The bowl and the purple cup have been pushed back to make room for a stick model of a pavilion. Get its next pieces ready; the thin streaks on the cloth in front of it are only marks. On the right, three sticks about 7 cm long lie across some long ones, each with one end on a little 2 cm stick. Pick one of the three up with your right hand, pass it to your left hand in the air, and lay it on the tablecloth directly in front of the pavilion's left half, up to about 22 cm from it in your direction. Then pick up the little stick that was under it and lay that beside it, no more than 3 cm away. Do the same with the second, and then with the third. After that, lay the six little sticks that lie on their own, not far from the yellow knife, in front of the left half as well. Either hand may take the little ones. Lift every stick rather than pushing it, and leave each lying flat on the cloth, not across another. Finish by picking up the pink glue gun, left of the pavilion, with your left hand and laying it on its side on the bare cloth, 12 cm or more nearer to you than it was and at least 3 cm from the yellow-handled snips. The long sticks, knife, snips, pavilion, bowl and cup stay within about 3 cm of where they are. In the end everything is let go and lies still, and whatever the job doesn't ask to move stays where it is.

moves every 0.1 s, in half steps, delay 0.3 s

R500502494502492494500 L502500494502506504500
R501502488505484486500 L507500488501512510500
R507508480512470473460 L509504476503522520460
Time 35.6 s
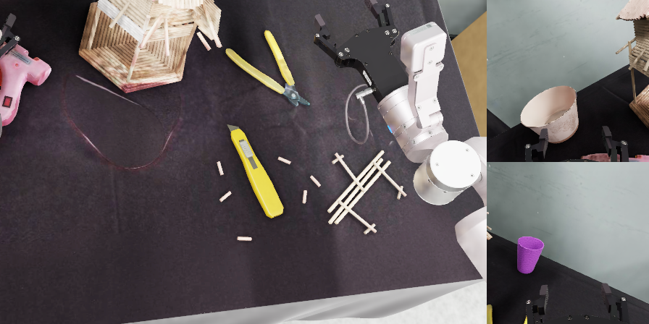C561 R585646377458509590584467543071e644621247 L471653357514514598593531482071e453623215

R508508472516460465460 L514504469505530526460
R516514469516454459460 L512508463506534530460
R514512467517450455471 L512506461506536532478
R516512467517450455483 L514506461506538534489
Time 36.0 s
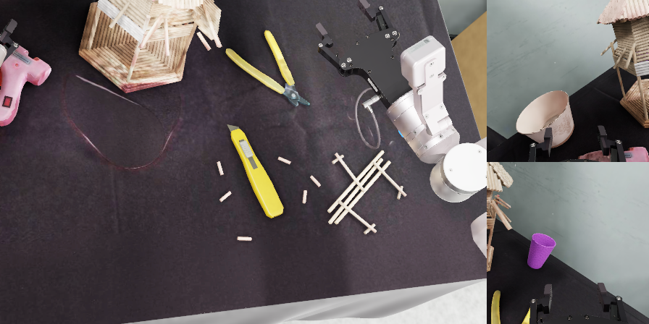C561 R584646374445510583571454553051e649617248 L473653354525513596587540472050e450621214

R514510467519450455493 L512504461506538534500
R514512469519450455500 L512504463506536532500
R516510471518452457500 L512502463506536532500
R514508471518452457500 L514502463506538532500
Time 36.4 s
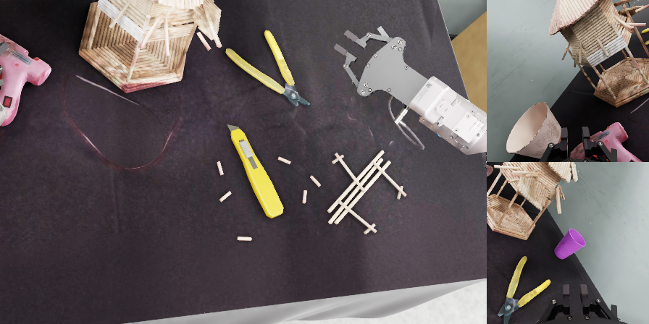C561 R586649366423523560530430565014e655609253 L477654345547517587565560453019e443615213

R514508469518450457500 L512502463508538533500
R512506469518448457500 L512500465508536533500
R514506469518450457500 L514502463506536532500
R512506471518450457500 L516498463508538533500
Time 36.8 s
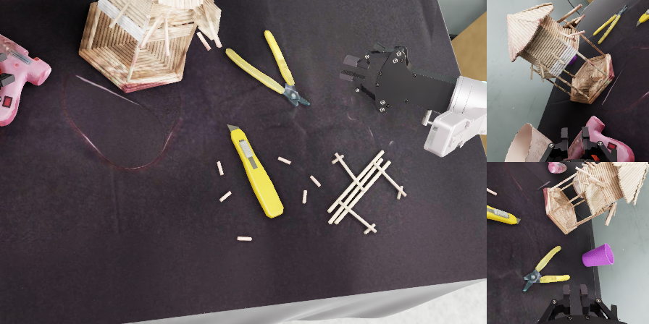C561 R588652358416542534483420558014e656602260 L481655337564526572535574443018e438609215

R510508469518448457500 L518498463508538533500
R506506468518448457500 L516496465508538533500
R504506466518448457500 L518496463508538533500
R506504464518448457500 L518496465508538533500
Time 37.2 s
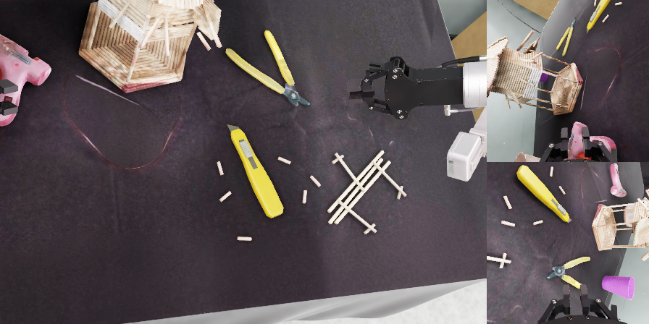C561 R591655350425566510440427533014e655596268 L484656329573539555501581442018e435605217

R518508463519446455500 L518498463508540533500
R514508463519446455500 L518496463508538531500
R514508463519446455500 L518496463508538531500
R510506463518446457500 L520498463508540533500
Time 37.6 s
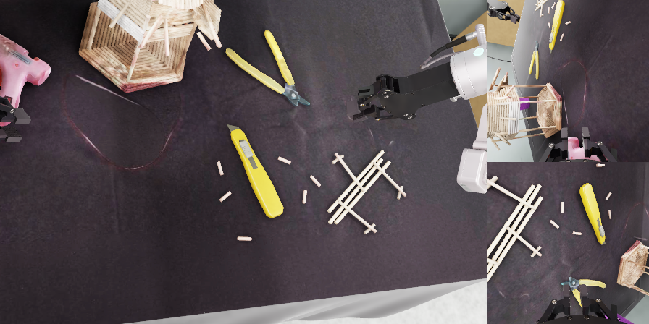C561 R592657343447585497415447497014e656585274 L488656320575555537466580450018e433601220

R508506462517446455500 L520498463508540533500
R504510466514452461500 L520496465508538531500e491474520
R504512472514458467500 L520496467508536529500e491472520
R505514480507476480500 L511496475505526522500
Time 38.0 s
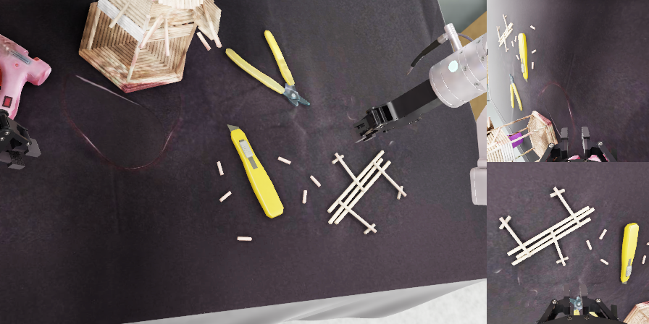C561 R596660336479598495411479459014e655572279 L491657312568570520437570468018e432599223

R499512488503488490500 L509496482503518514500
R502506498502496496500e492478508 L504498492502508506500
R498502496e494478508
hold
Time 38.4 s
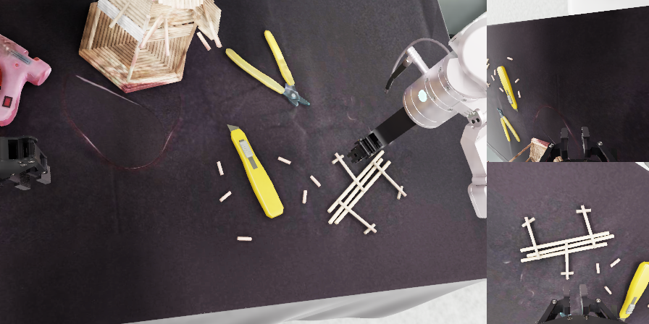C561 R597662331499600500421499439014e652567283 L494657306558581509420559486018e431595226

hold
hold
hold
R502514500
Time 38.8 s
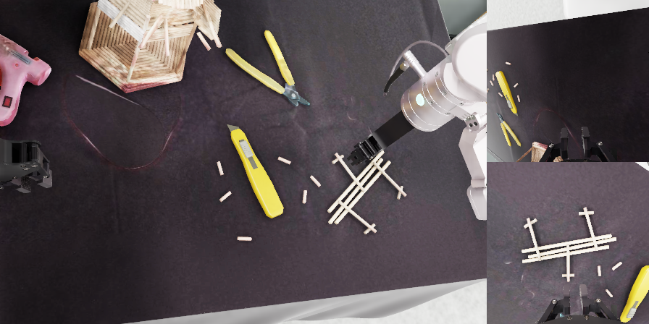C561 R597663331500600500422500438014e651565283 L494657306557582508419557488018e431595227

R504526498
R510548495
R516562495498502500500e485502511
R516558493e483494513
R518540499
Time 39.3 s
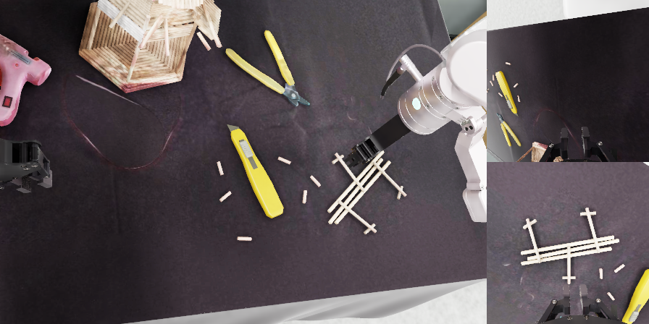C561 R597666331500600501422500438014e651566284 L494657306557582508419557488018e431595227

R508524502
R504518498
R500512498e487488509
R502508500e487484511
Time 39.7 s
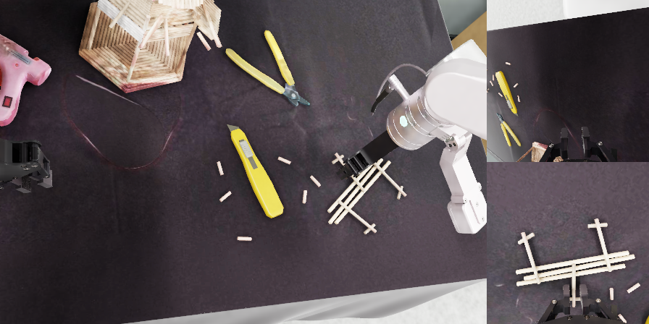C561 R600675331500600500421500438014e648566285 L494657306557582508419557488018e431595227

R504500502500500498495
R504498502500502498495
R500498502500502500495
R500500500500500500495
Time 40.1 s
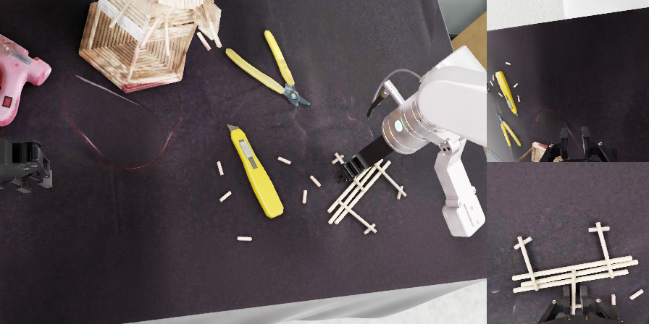C561 R600677330500600500421500438013e647565287 L494657306557582508419557488018e431595227

R500500500500500500495e496492504
Re496492504
hold
hold
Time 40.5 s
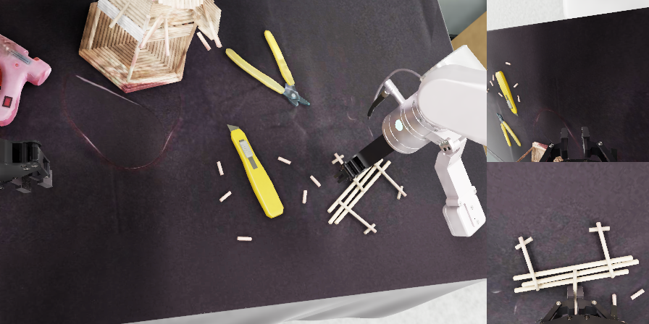C561 R600677330500600500421500439003e646565287 L494657306557582508419557488018e431595227

R500500500500500500507
R498492500
R496482500500502502500
R470468494495506510500
R444458491493512518500
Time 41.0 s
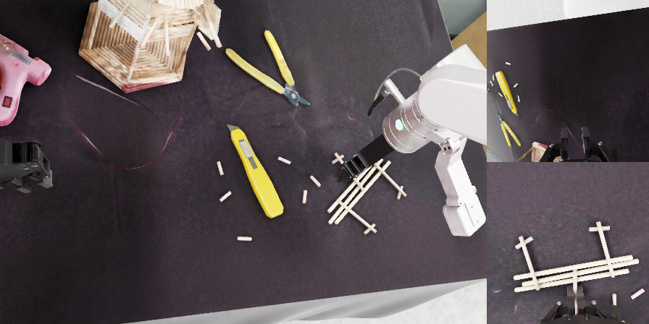C561 R600677330500600500421500439003e646564287 L494657306557582508419557488018e431595227

R406456489488520529500e490480505 L518496501500500498500e496488508
R383460485486524539500e485488509 L534494504502500496500e499488514
R375464487486526541500 L566488508502502492500
R375466485484528541500 L589484513501502490500
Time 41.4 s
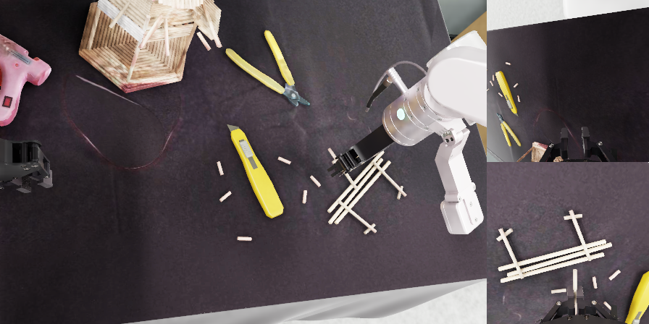C561 R591671328490599496417489445003e646562287 L495657306557582508419558488018e431595227

R371468481482526541500 L615480515501502486500
R371468481482526541500 L619480515503502484500
R377468481484526539500 L615480513503502484500
R381470481484524539500 L609482512501502486500
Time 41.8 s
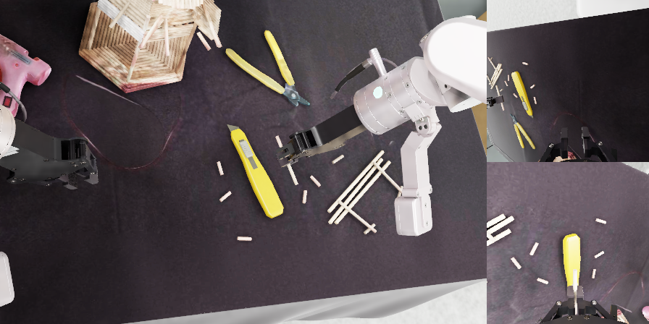C561 R566663325460591489416459465003e644563288 L509655308561579509422562488018e433596232

R411478481486516529500e492536502 L582488507501502490500
R441488485491512518500e494530500 L558490505500500492500
R470494492496506508500 L524496503
R490500493 L508500498
